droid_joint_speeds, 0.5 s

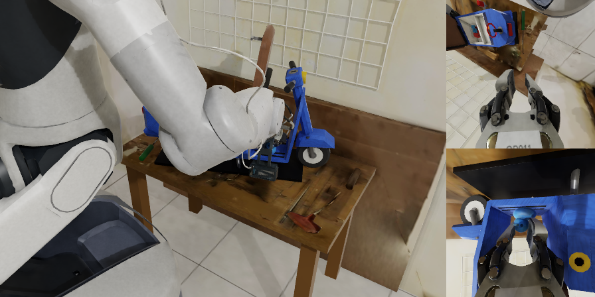R joints -73 -54 42 -78 128 -1 -26, 485 -150 89, 58 36 -73, -52 86 1, 23. L joints 1 6 29 -125 130 -35 32, 271 298 312, 15 -41 -90, -55 72 -42, 20. Camera -219 -780 684, 54 64 -55, 76 -65 0

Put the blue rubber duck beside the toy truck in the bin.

[-0.07, 0.14, 0.03, -0.22, 0.05, -0.05, -0.06, 0.92, 0.00, 0.00, 0.00, 0.00, 0.00, 0.00, 0.00, 0.84]
